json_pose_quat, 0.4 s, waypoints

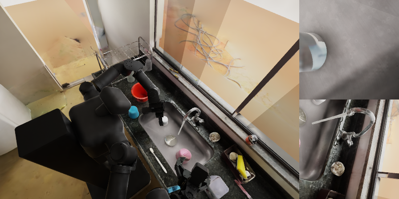R 270 -439 419, 73 32 -60, 38 -92 -3, 95. L 421 -23 42, 21 -15 -97, 57 82 -1, 95. Camera -12 -460 1181, 33 49 -81, 83 -56 0
{"right": {"position": [0.270, -0.439, 0.419], "rotation": [0.100, -0.879, -0.169, -0.435], "gripper": 0.095}, "left": {"position": [0.421, -0.023, 0.042], "rotation": [0.124, 0.298, 0.946, -0.042], "gripper": 0.095}}

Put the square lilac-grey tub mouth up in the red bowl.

{"right": {"position": [0.273, -0.441, 0.418]}, "left": {"position": [0.424, -0.023, 0.105], "rotation": [0.127, 0.298, 0.945, -0.040]}}
